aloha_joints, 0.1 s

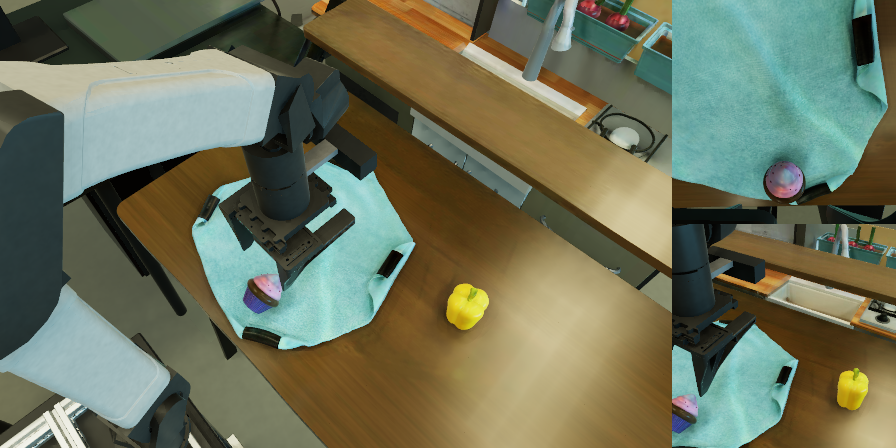R joints 15 87 56 -57 1 14, 204 65 89, 4 -1 -100, 2 -100 1, 74. Camera 68 -212 619, 37 41 -83, 74 -67 0
[0.270, 1.523, 0.984, -0.998, 0.016, 0.251, 1.00]

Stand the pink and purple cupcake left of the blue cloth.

[0.273, 1.544, 0.952, -0.997, 0.003, 0.261, 1.00]
